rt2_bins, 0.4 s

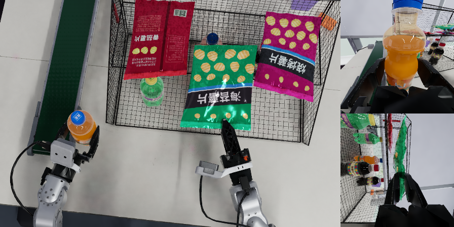R 372 -46 228, 85 50 15, -15 -3 99, 9. L 301 262 179, 100 -8 -5, -8 -100 1, 60. Camera 31 -13 1328, 29 8 -95, 26 -97 0

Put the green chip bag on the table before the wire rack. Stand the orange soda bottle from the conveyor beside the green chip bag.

0 94 123 114 129 114 138 255 125 105 122 127 127 119 194
